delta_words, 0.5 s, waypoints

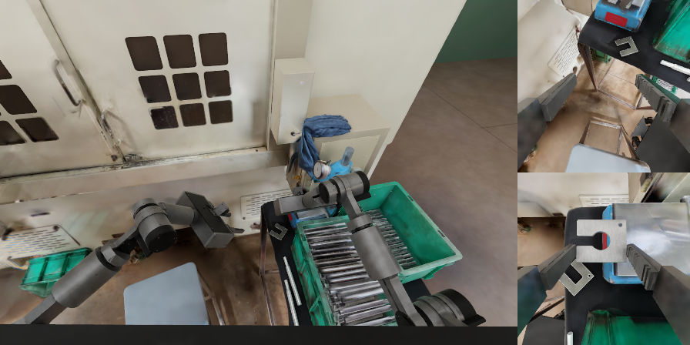R 128 686 486, -10 87 48, 98 0 20, 54. L -62 650 405, 51 77 39, 61 0 -79, 64. Base. Camera 773, 1 72 69, 100 -2 0

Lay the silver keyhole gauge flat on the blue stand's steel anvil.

R right 42 down 12 away 11 cw 1 close 14 L right 0 close 1 B500500499
